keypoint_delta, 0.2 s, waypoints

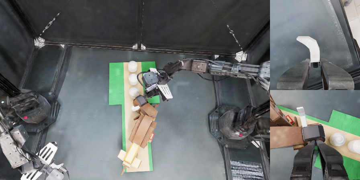R 57 726 322, -59 76 -27, -40 1 92, 0. L -344 823 56, 0 100 2, -52 1 -86, 14. Camera 867, 1 90 44, 100 -1 0

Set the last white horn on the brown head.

R484498504500496496499496495 L501494496509500506495501483
